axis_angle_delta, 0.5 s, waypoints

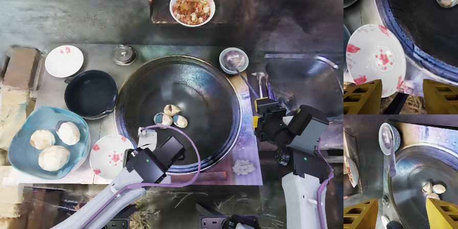R 364 -302 205, 77 9 -63, -62 -12 -78, 51. L 238 86 125, 33 34 -88, -5 -93 -37, 42. Camera 152 -11 789, 33 -3 -94, -2 -100 2

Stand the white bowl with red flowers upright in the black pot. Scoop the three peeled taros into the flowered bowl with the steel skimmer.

right position: 1.7 -2.6 -0.1; rotation: 0.49 -0.75 -0.44 6.5; gripper: 5.0
left position: 0.7 1.3 -3.3; rotation: 0.40 -0.68 0.61 2.8; gripper: 4.2
